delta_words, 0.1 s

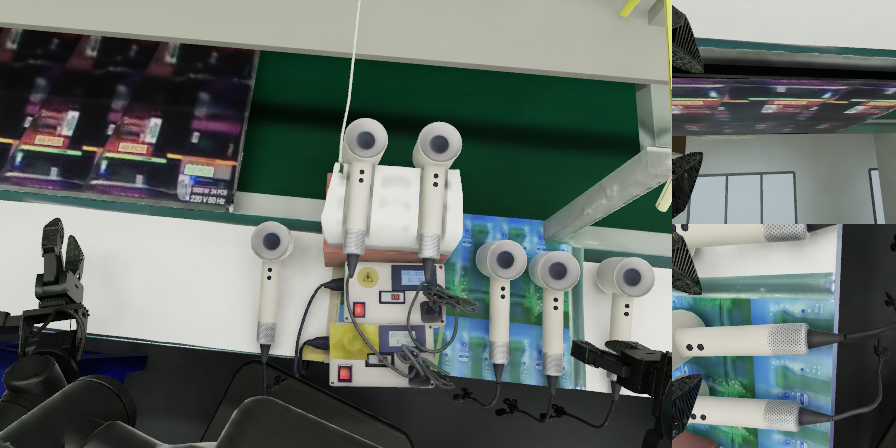R 463 1019 79, -22 89 40, -97 -23 -1, 67. L -532 1034 303, -16 24 96, 2 -97 24, 67. Camera 1148, 0 96 28, 100 0 0

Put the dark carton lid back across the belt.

R right 0 tipaway 0 open 1 L right 3 up 9 near 9 tipaway 0 open 1
